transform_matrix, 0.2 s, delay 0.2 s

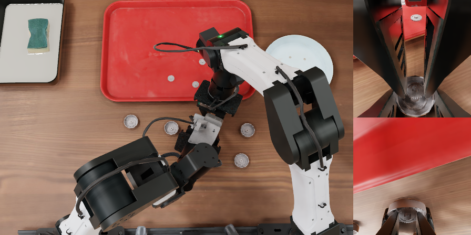R 288 -58 23, -37 16 -91, -45 -89 3, 17. L 275 -51 12, 80 -38 -47, -43 -90 -1, 35. Camera 17 29 913, 30 0 -95, -2 -100 0
right matrix: 0.812 -0.447 -0.375 0.288 -0.419 -0.894 0.159 -0.058 -0.406 0.027 -0.913 0.023; gripper: 0.017
left matrix: 0.417 -0.434 0.798 0.275 -0.213 -0.901 -0.378 -0.051 0.883 -0.012 -0.468 0.012; gripper: 0.035

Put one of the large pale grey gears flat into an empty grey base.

right matrix: 0.791 -0.453 -0.411 0.281 -0.423 -0.890 0.167 -0.057 -0.442 0.042 -0.896 0.017; gripper: 0.012
left matrix: 0.417 -0.434 0.798 0.275 -0.213 -0.901 -0.379 -0.051 0.884 -0.012 -0.468 0.012; gripper: 0.030
